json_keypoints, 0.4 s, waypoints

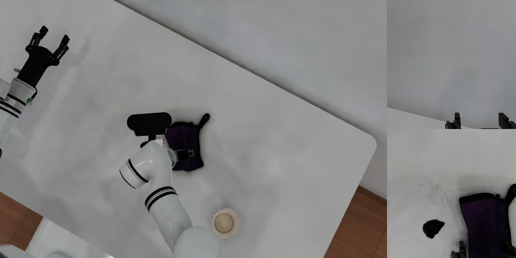R 404 -110 34, 24 -4 -97, 54 -82 17, 61. L 517 290 120, 100 2 -6, 3 -97 22, 62. Camera 289 -219 1219, 16 8 -98, 46 -89 0
{"right": {"points": [374.6, -104.6, 150.3, 381.7, -76.2, 27.1, 425.5, -143.0, 40.9]}, "left": {"points": [396.9, 287.1, 126.3, 518.1, 249.9, 128.8, 515.2, 329.7, 110.3]}}

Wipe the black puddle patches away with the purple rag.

{"right": {"points": [374.1, -103.1, 140.5, 380.4, -74.1, 17.2, 424.9, -141.6, 30.8]}}
